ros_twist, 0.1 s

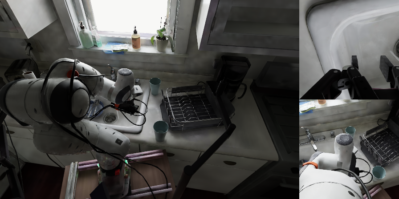R 295 -118 287, 8 4 -100, 50 87 7, 39. Camera -383 -137 1094, 69 -12 -72, -17 -98 0

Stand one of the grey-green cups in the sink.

twist: {linear: {x: -0.078, y: -0.086, z: 0.034}, angular: {x: 0.04, y: 0.00, z: -0.10}}
gripper: {position: 0.038}
